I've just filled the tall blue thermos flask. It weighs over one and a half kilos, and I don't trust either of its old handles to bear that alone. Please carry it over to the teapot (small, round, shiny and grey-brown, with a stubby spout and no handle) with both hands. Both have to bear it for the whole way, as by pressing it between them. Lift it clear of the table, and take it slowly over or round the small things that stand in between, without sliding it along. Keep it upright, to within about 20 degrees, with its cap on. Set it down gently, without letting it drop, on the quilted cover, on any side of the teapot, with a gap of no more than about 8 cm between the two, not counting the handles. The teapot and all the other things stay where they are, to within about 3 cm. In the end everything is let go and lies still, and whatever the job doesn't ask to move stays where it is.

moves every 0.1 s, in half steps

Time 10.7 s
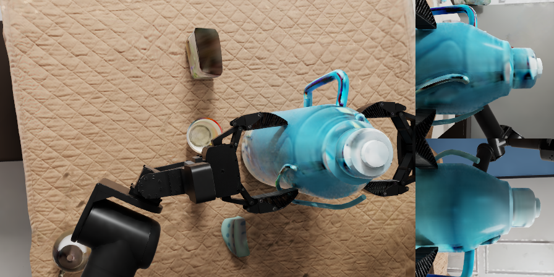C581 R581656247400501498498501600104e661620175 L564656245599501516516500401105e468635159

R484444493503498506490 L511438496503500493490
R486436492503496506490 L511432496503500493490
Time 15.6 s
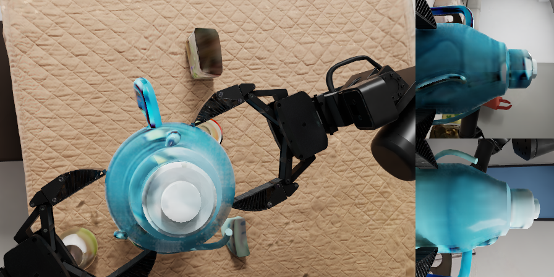C581 R514624241409500458458500591104e634630208 L499624232584500555555500416105e464601118

R418478475499482506490 L443490488504490499490
R418478475501482506490 L441490489504488499490
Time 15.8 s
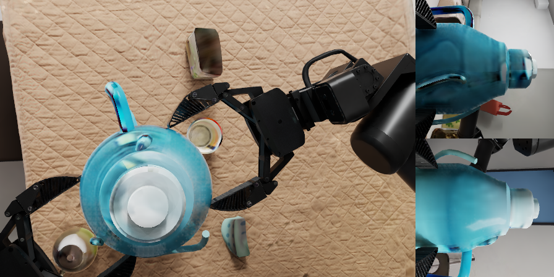C581 R507624241411500454454500589104e627630212 L492624231581500558558500419105e464600116

R420488474501482506490 L443498488504488499490e499482492
R420496476501482506490 L445508490502490500490e493486495
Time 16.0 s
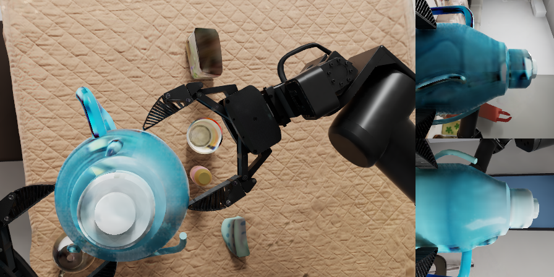C581 R500625240413500450450500587104e620630215 L486625230578500562562500422105e465599116

R443520480499486506490 L466532494502494500490
R466536482501492506490e468496514 L486548499
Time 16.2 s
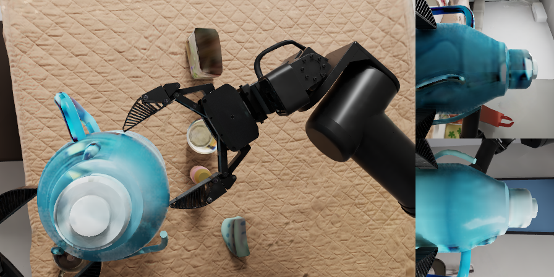C581 R496629239415500448448500585104e615630217 L482629229577501564564500423105e465600116

R483548483499496504490e485496507 L502558502
R487552484 L507556505e496534523
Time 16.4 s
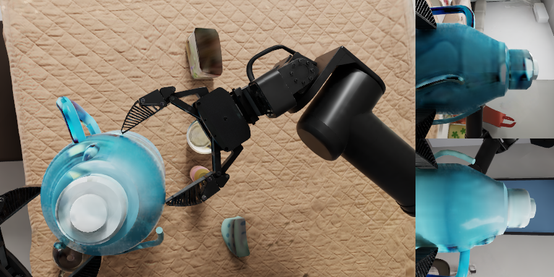C581 R495636239415500447447500585104e615630217 L481636229577501564564500423104e465603118

R489550486 L509554506e494532523
R487542486501496504490 L509550504
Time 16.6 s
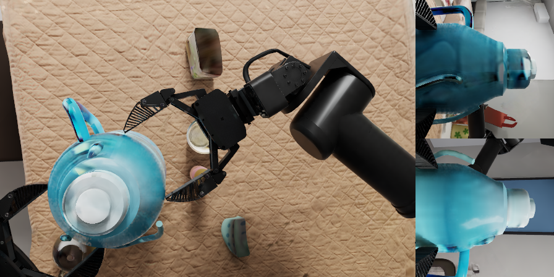C581 R495643240415500447447500585104e613630217 L481643229577501564564500423103e465606121

R485520485501496506490 L509528504
R485510485499496506490e486494511 L509518504
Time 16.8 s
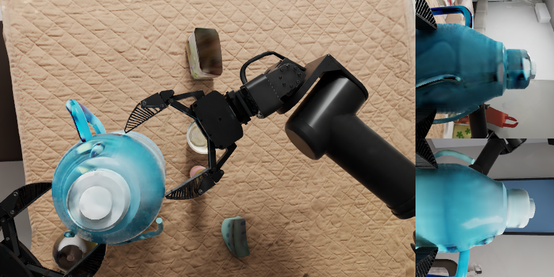C581 R495647240415500447447500585104e611630217 L481647229577501564564500423103e465609122

R485510485499496506490e488492512 L509518506
R487514484 L511520506e492512514
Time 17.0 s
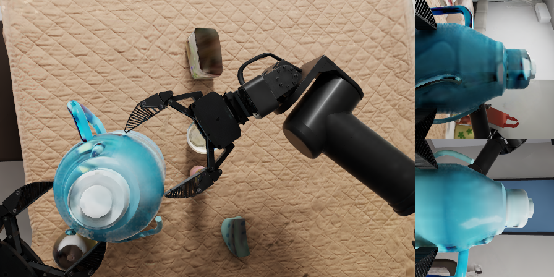C581 R495649240415500447447500585104e611630218 L481649229577501564564500423103e465610123

R485506486 L509512506e490508512
R485498485501498506490 L509506504
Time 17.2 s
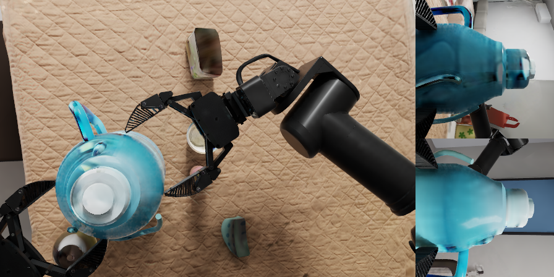C581 R495652240415500447447500585104e610630218 L481652229577501564564500423103e464611124

R485496485501498506490 L509504504
R485492485501496506490e492494510 L509500504
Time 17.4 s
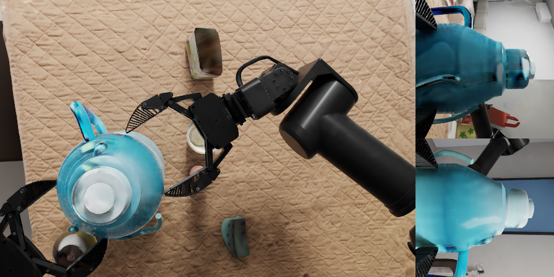C581 R495653240415500447447500585104e609630218 L481653229577501564564500423103e464612125

R485492486501496506490e490490514 L509500506
R485492485501496504490 L511500506
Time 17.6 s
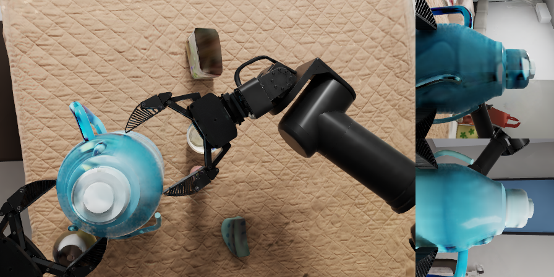C581 R495654240415500447447500585104e609629220 L481654229577501564564500423103e464612126

R487492484 L511500506e493502505
R485490485501496506490 L511498504e491500506
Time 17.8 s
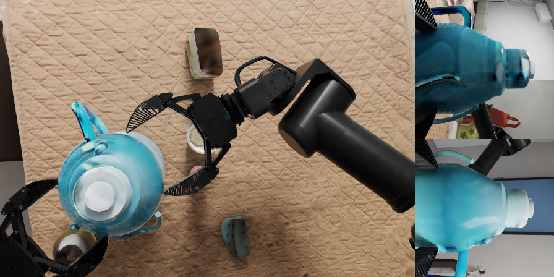C581 R495655240415500447447500585104e609629220 L481655229577500564564500423103e464613126

R485486485501496506490 L511494504
R485484485501496506490 L509494504
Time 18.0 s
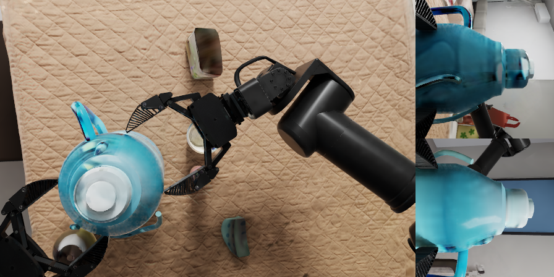C581 R495655240415500447447500585104e608629220 L481655229577500564564500423103e463613126

R485484485 L511494504
R485484485 L511492504
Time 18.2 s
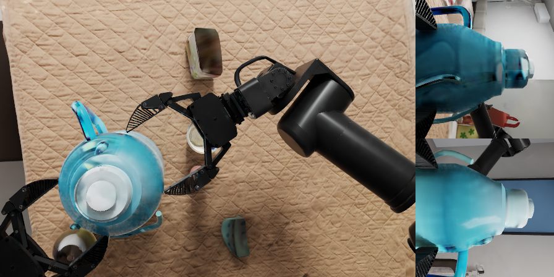C581 R495656240415500447447500585104e608629220 L481655229577500564564500423103e463613126

R485484485 L509492504
R485484485 L509492504
R485484483 L509494504
R485484483 L511494504
R485482485 L511492504
R485482483 L509492504
R485484483 L511492504
R485484483 L511492504
R485484483 L511494504
R485486485 L509494504
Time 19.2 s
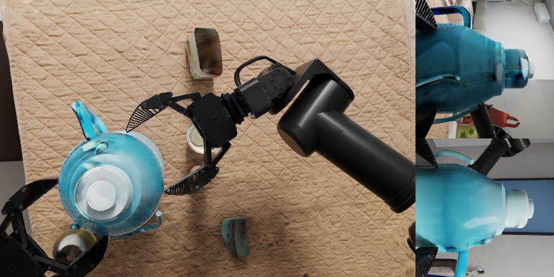C581 R495656240415500447447500585104e608629220 L481655229577500564564500423103e463613127

R485490485501498504490 L509496504
R487492486 L509496502502500500490
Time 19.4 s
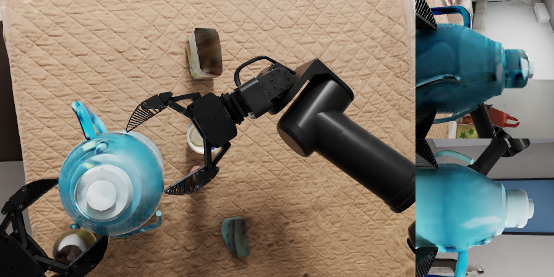C581 R495656240415500447447499585104e608629220 L481655229577500564564500423103e463613127

R490492488 L507496503
R490494490500498502505 L506498501500500500507
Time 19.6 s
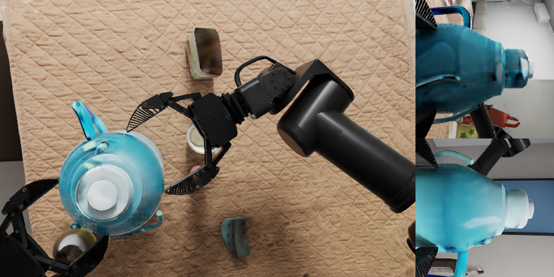C581 R496656240415499447447499585104e608629220 L481655229577500564564501423103e463613127

R492494491e502492510 L504498501
R493496493500498500508e505492513 L502498502500500500514
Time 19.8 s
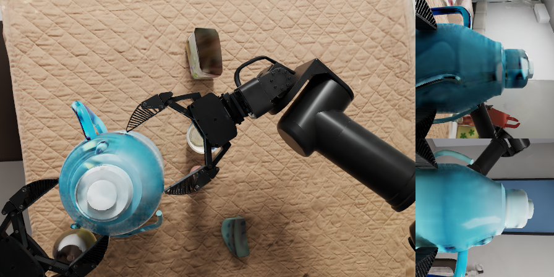C581 R495656240415499447447499585104e608628220 L481655229576500564564500424103e463613126

R497498494 L502498500
R499498496500500500514
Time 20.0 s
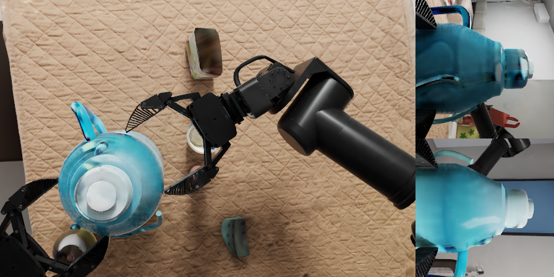C581 R495656240415500447447499585104e608628221 L481655229577500564564501423104e463613126

R500498500 L498500498
R507496503 L493500493
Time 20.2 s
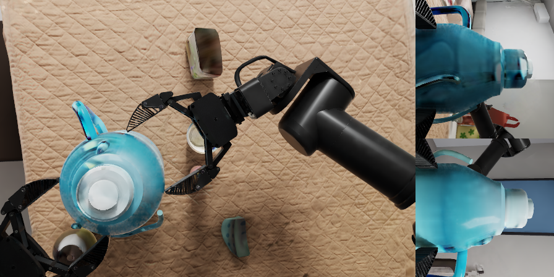C581 R496655240415500447447499585105e609628221 L481655229577499564564501423105e463613126

R511498506 L488500490
R521498512 L479500484e487490498
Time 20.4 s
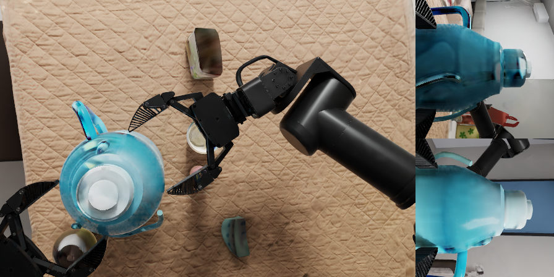C581 R497655240415499447447499585105e610627222 L480655228577499564564501423105e463612126

R528496519e517488515 L471500477
R538492530e528484517 L464496468
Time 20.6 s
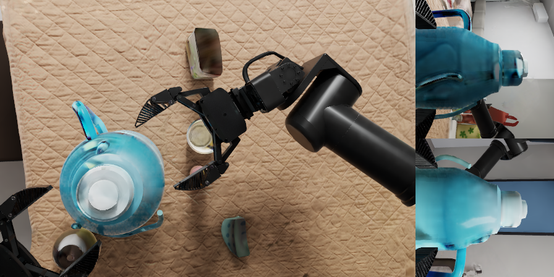C581 R499654242415498447447499585105e611627222 L478655226577499564564501423105e462611126

R542494527 L462490469
R528492519 L472492479
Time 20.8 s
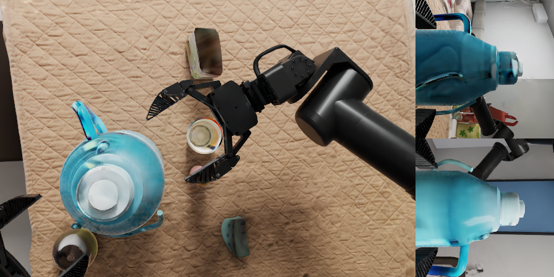C581 R504654245415499447447499585105e614625224 L474653223577499564564500423105e461609125

R525482516 L474486480
R530472519 L469476477
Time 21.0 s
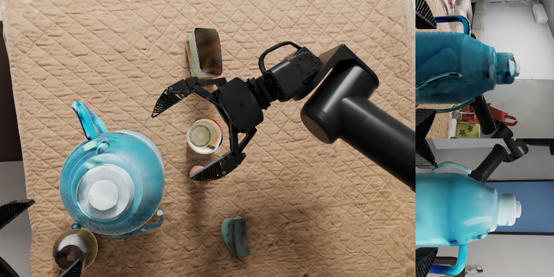C581 R506652246415499447447500585105e616625224 L471652221577499564564500423105e460608124

R531470523 L472472479
R522470518 L478474482
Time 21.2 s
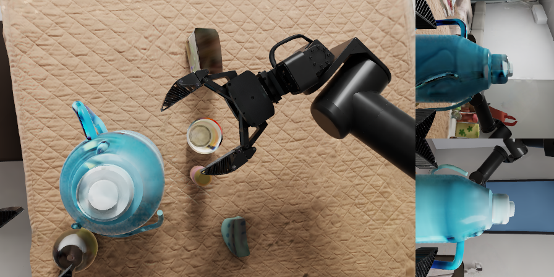C581 R509650248415499447447500585105e619624225 L469649219577499564564500423105e459605123

R510480508 L488486490
R505492503 L495496497
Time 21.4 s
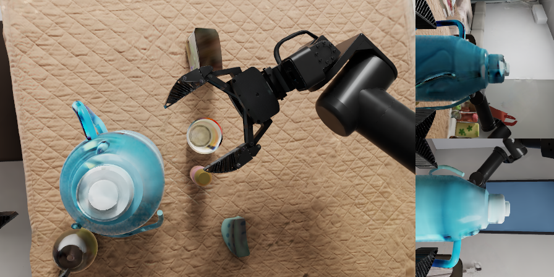C581 R510648249415499447447499585105e620623226 L468648218577500564564500423105e459604122

hold
hold
